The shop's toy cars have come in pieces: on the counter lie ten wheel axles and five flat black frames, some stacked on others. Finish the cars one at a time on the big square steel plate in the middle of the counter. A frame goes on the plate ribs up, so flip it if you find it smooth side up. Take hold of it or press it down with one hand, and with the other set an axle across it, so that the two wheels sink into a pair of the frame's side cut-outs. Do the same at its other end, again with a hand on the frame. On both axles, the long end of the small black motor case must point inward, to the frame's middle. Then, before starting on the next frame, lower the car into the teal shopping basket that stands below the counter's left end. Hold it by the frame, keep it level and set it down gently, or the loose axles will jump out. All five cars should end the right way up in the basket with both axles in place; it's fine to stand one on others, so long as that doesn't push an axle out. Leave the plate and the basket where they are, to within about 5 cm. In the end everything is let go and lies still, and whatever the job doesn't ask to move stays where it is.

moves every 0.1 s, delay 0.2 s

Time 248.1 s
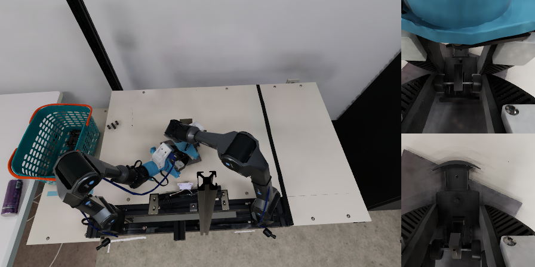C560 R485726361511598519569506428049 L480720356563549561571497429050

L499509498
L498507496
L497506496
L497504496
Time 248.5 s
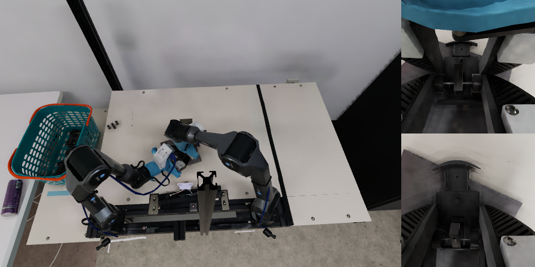C560 R485726361511598519569506428049 L481722357563547561571497429050

L497504495
L497505495
L497505495
L497504495
L497504495
L497504495
L497504495
L497504495
L497504495
L498503496
L498503496
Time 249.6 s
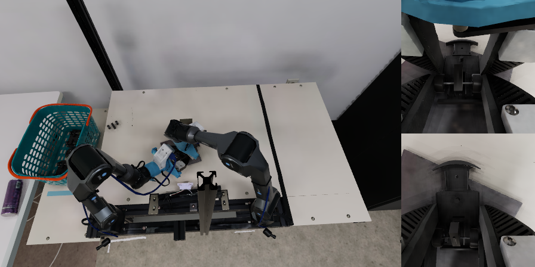C560 R485726361511598519569506428049 L480723357563547561571497429050

L499503497
L499503497
L499503497
L499503497
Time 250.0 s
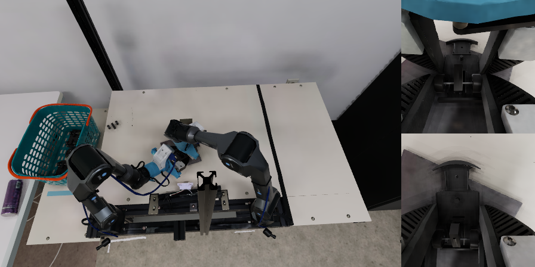C560 R485726361511598519569506428049 L480723357563547561571497429050

L499503497
L499503497
L499503497
L499503497
L499502498
L498503498
L499503498
L499503498499501501519
L499503498499501501519
L499503498499501501514
L500502498
L500502499
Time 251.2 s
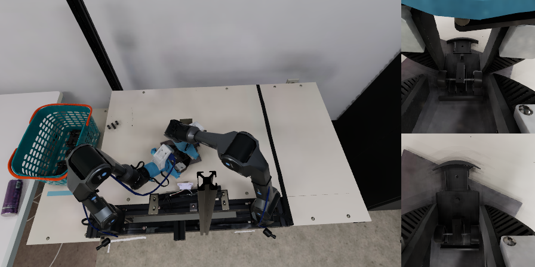C560 R485726361511598519569506428049 L480723357563547561571497429067

hold
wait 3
L494492492500499501500
L487483486
R499493500500491500490 L477473484498496502500
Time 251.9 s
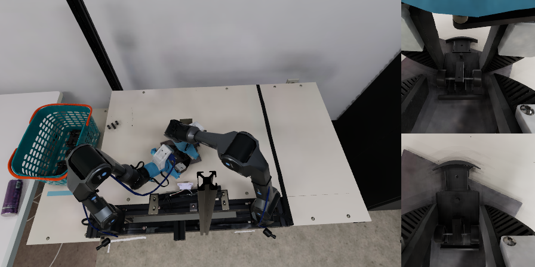C560 R485726361511598519569506428049 L480723356563548561570497429068

R498485500500482500490 L471469486497495502500
R496486500501462499490 L458479504489485505500
R493488500501447500490 L446492521481476507500
R491491501501438500490 L439498534475469507500
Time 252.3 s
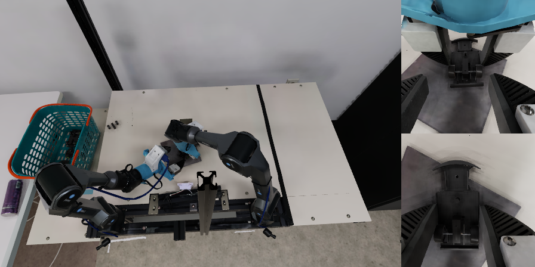C560 R485725361509598519577505437049 L472715352560551562573497432068

R490492501501434501490 L439496540474466505500
R490492501501434501490 L440495541475466503500
R490492501502434501490 L441494541476466501500
R490492501502433501490 L442498541476467501500
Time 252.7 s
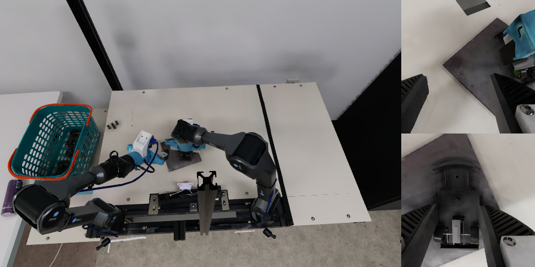C560 R482724360496598519600504499049 L452715362533571562592491461068

R490491501502433502490 L442499540477468501500
R490491501501433502490 L442499540478469500500
R489490500501433502490 L440498539480470500500
R490495500501443502490 L439498537481471499500
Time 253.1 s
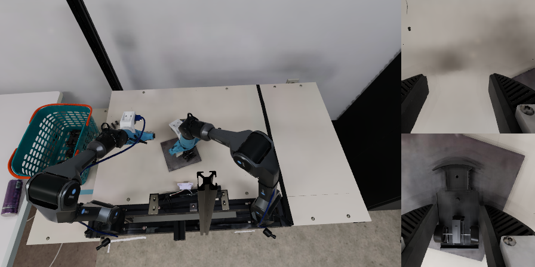C560 R480725359485598510574505567049 L431715375511586549599486502068

R492501499501452501490 L439498535481471499500
R495501498500472501490 L438498531482472498500
R496497499499486501490 L437497529482473498500
R497495498499495501490 L449505521485479498500
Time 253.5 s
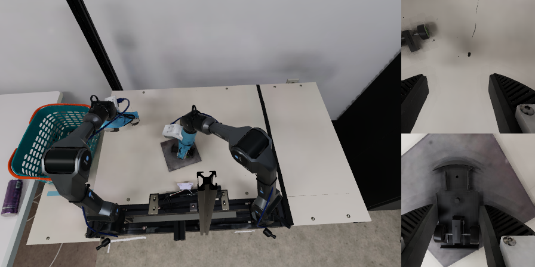C560 R478725359480598499522505597049 L410716387499595531592489537068

R497495498 L462512514488485498500
R497495498 L481511505492492499500
R497495498 L494504502496496499500
R497495498 L500498501
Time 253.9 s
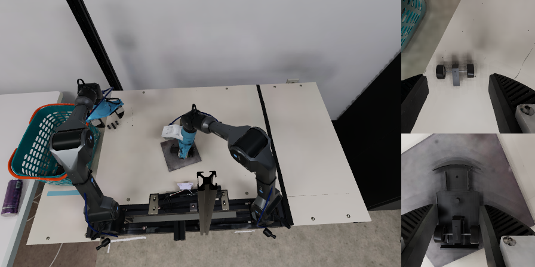C560 R478725359480598499515504599049 L393719393496599514581495559068

R497496499 L501495502
R497495500 L501495502
R497495500 L501495502
R497495500 L501495502
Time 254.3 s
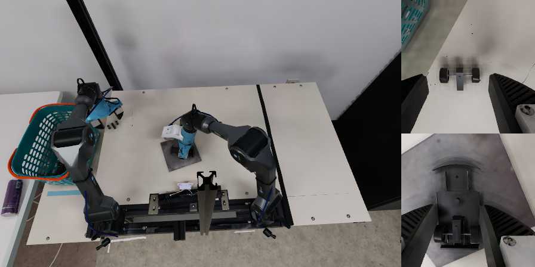C560 R478725358480598498514505599049 L392721393496599511580496561068

R497495500 L502495502
R497496500 L502495503
R497496500 L501496502
R498497501 L501497502
R499498501 L501497501
R499498500 L501497501
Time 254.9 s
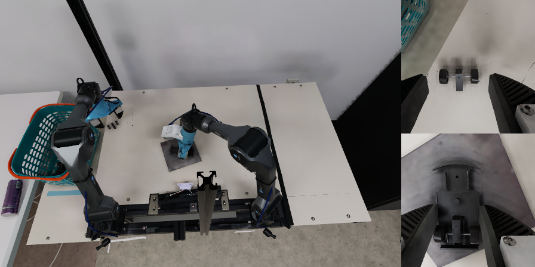C560 R478725358480598497514506599049 L392720394496599512579496561068

L501497501
L501497501
L501497501
L501498501
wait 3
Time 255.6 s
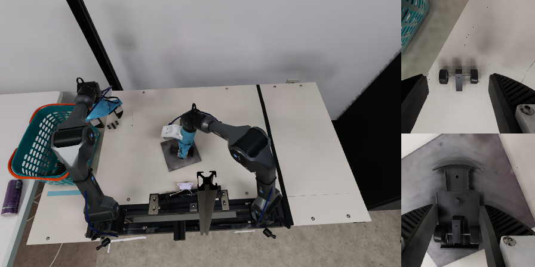C560 R477725358479598497514506599049 L392720394496599512579496561068

hold
R500501501
R500503501
R500505500
R501507500
R501509500
R501511500
R501511500
R501511500
R501512500
R500500500
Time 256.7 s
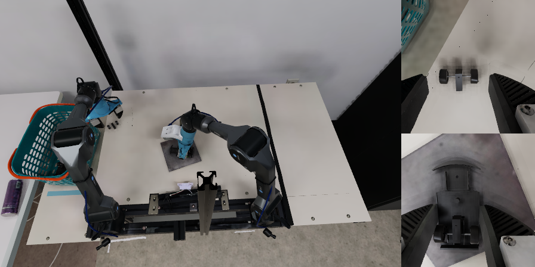C560 R477725358479598497513506599049 L392720394496599512579496561068

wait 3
L500509500498501500500
L500519500496501500500
L500522500495501499500
R501502500 L501522499495501499500
R501502500 L501513499497501500500
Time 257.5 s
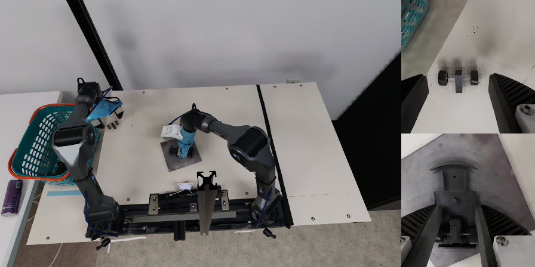C560 R477725358479598497514506599039 L392722394496599510579497561068

R501502500 L500507499
R501502500 L500503500
R501502500 L500503500
R501502500 L500503500500501500474
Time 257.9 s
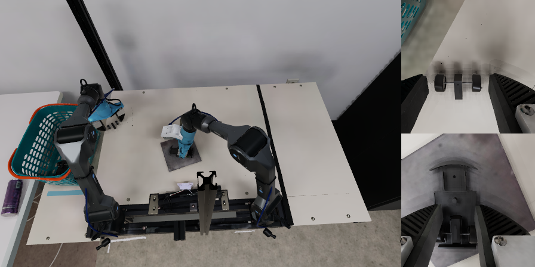C560 R477725358479598497514506599038 L392726393497600507579498561068

R501502500 L500503500500501500474
R501502500 L501503500500501500484
R501502500 L500503500500501500492
L500503500500501500492
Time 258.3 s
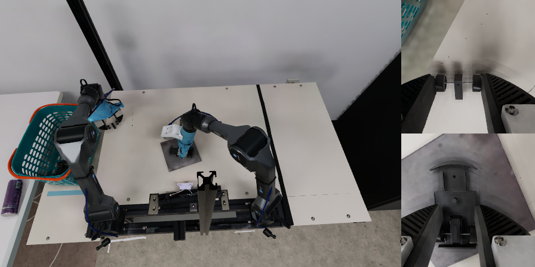C560 R477725358479598497514506599038 L392726393497600507579498561050

L500503500499501500492
L500503500
L500503500
L500486500503501500490
L500468500506501501490
L520467493505496495490
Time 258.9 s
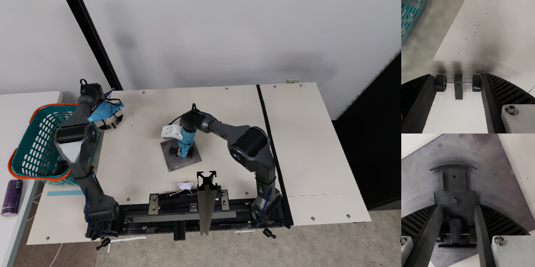C560 R477725358479598497514506599038 L392726394497600507579498561050

L540472485502490488490
L560487476497485481490
L572497469492483476490
L574501465489481475490
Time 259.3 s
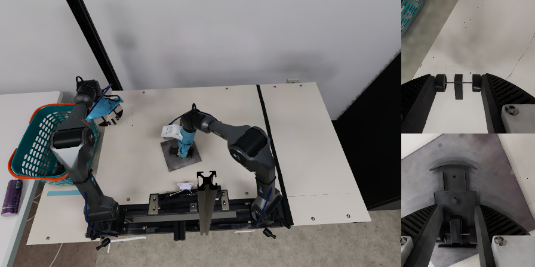C560 R477725358479598497514506599038 L398717393501599513575491565050

L573500463488480476490
L572499462487479477490
L571498461485478477490
L570498460483477477490
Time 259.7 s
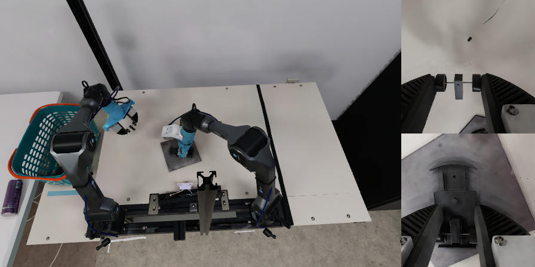C560 R477725358479598497514506599038 L421717383525597506556481581050

L569498459481476477490
L567498458479475478490
L566498459478474479490
L559502471484481485490
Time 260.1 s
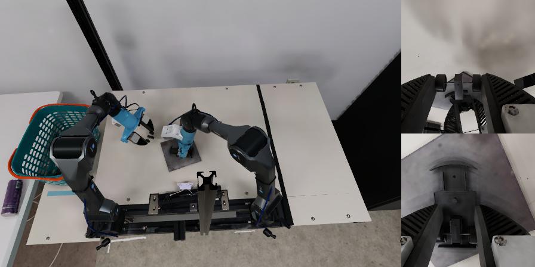C560 R477725358479598497514506599038 L444717370548588497530488595050

L552507481491488491490
L537512492497494496490
L525516496499496498490
L512513498
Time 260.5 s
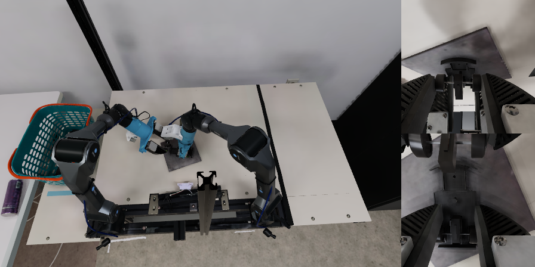C560 R477725358479598497514506599038 L463718361561579493511500599050

L505510498
L502506497
L502505497
L502505497
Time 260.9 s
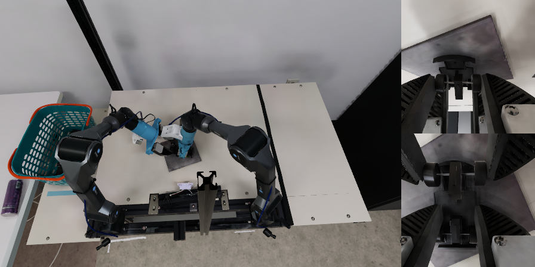C560 R477725358479598497514506599038 L467721361562578495508500600050

L501505497
L501505497
L501505497
L501505497
L501505497
L501504497
L501502498
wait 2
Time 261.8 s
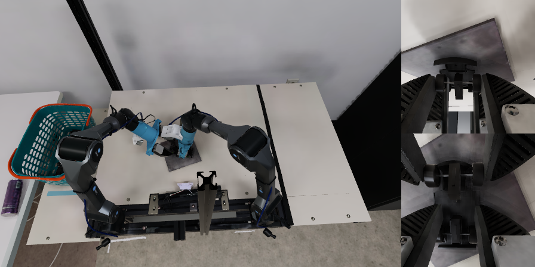C560 R477725358479598497514506599038 L467722360563578495507501600050

hold
L501503497
L502506496
L502507496
L502507497
L501507499
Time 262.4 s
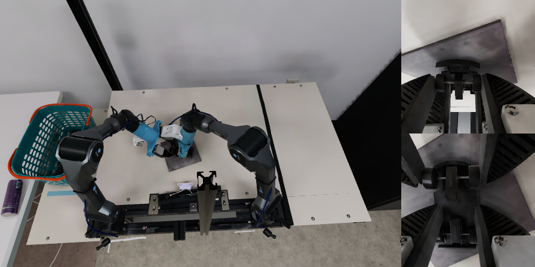C560 R477725358479598497514506599038 L467723359563578495507501600050

L501508500
L500505500
L500503500
hold
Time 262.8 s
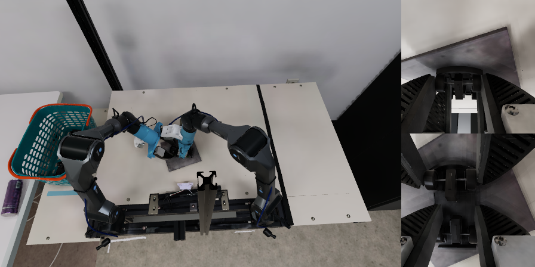C560 R477725358479598497514506599038 L468725359563578495507501600050

hold
hold
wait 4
L499501500500501501519
L499501500500501501519
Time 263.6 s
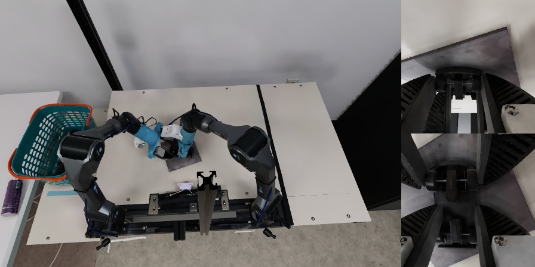C560 R477725358479598497514506599038 L468725359563578495507501600050

L500501500500501500514
hold
hold
hold
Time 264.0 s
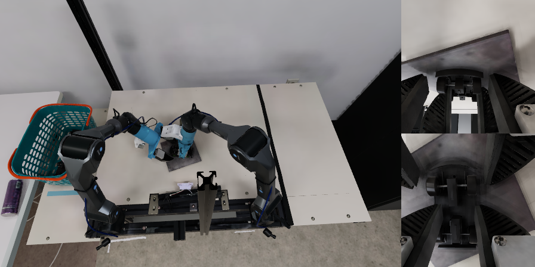C560 R477725358479598497514506599038 L468726359563578494508501600067

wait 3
L484489503
L469480505
R500489499 L461476503504509503500
R500477500 L460474501510517505500
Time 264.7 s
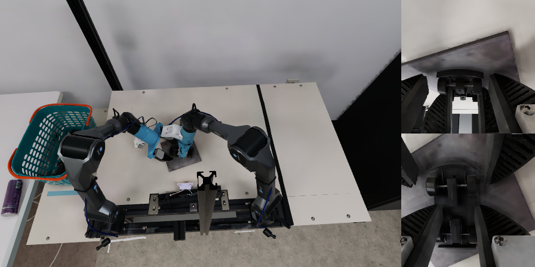C560 R477725358479598497514506599038 L466726359563578494508502600068

R508465500 L472479494518534510500
R514455500500502501500 L483484488524547514500
R536460501503513503540 L489487489527555516500
R556470504504524504540 L491488492527558516500
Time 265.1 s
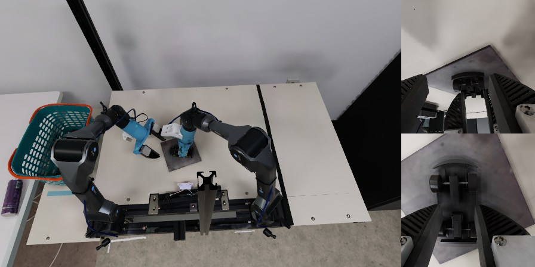C560 R478722358480598496514507599038 L455721359555583489530493595068

R571481505505532504540 L490488500526559516500
R575486506506535505524 L490488505526559517500
R574487507508535505512 L491487512526559517500
R573486507508535506500 L493487516525559518500
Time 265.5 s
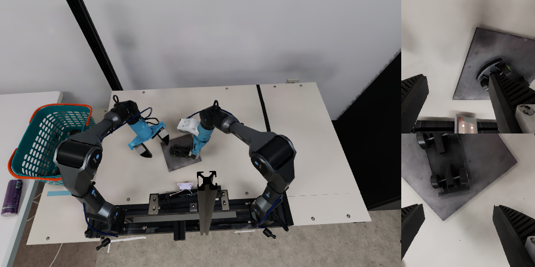C560 R497715358478598503538506592086 L452719357530594486583482553068

R564487507507531505500 L505488516522560511500
R556488507507528504500 L516488513518562504500
R533489506505517503500 L529489508513563497500
R515490505504509502500 L536490504510565493500
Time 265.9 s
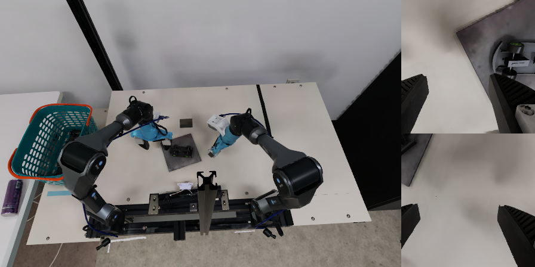C560 R520713360478596517570503572094 L452718359507600494599492486068

R504491505503503502500 L540491502508565492500
R501491504503501501500 L543493499507565491500
R500491504503500501500 L544495498508565490500
R499491503503500501500 L544495497509565489500
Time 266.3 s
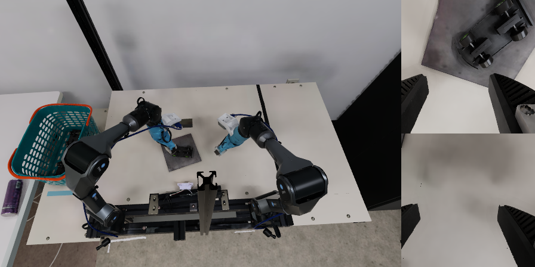C560 R526712361479596521577503564094 L463716360510599496563491423068

R499491503503500501500 L536504499509551491500
R499491503503500501500 L527514500507537492500
R499491503503500501500 L516511502505519495500
R499491503503500501500 L508506501502508497500
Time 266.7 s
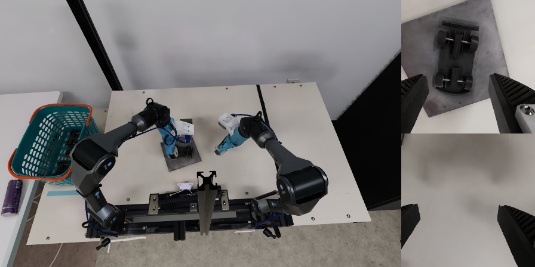C560 R526712361479596521577503563094 L475718358517598494501493400068

R499492503 L504500500
R499493503 L503498500
R499495503 L503498500
R499496503 L503498500
